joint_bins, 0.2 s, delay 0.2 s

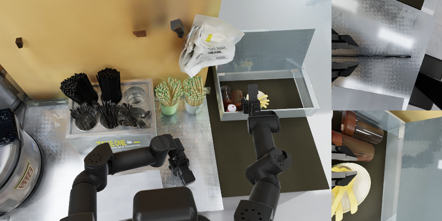R joints -52 -31 46 -30 -47 20 3, 665 -462 76, 74 -12 -67, -4 -99 13, 23. L joints -62 10 -98 -78 -19 1 -71, 328 -82 43, -15 -6 -99, -33 94 -1, 27. Camera -28 -10 1388, 45 -2 -89, -7 -100 -1

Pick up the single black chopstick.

128 128 128 128 128 128 128 58 130 126 127 134 127 125 133 42
